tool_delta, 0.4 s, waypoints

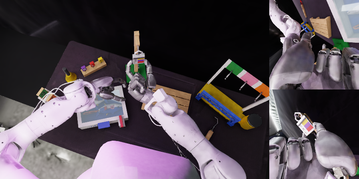R 17 723 371, -3 -66 75, 100 2 6, 45, tips -55 -67 198, -52 -123 198, -27 -77 97, -7 -80 91, 11 -88 81. L -57 874 293, 72 66 -23, 1 33 94, 63, tips -57 59 196, -55 132 197, -27 77 97, -6 80 92, 12 87 83. Camera 1032, 0 94 34, 100 0 0

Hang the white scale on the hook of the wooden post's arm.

R496501497500500500455t500500500i500500500 L500500500500500500503t500500500i500500500
